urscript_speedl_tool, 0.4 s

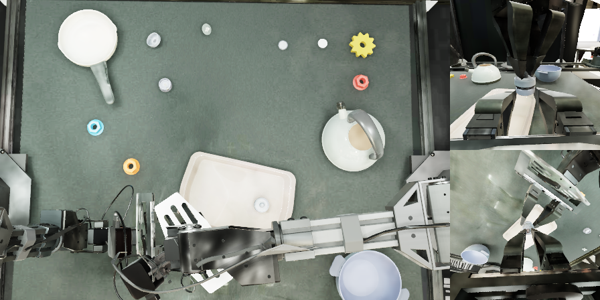R -21 726 -61, -1 100 0, -55 -1 83, 8. L -23 761 -60, 100 -8 1, 1 0 -100, 24. Camera 856, 3 99 11, 100 -3 0

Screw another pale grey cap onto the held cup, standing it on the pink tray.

speedl(in_tool([-0.001, 0.002, 0.006, 0.00, -0.02, 1.04]), a=5) # right
rq_move(255) # right
speedl(in_tool([0.001, 0.000, 0.001, 0.00, 0.01, 0.00]), a=5) # left
rq_move(179) # left
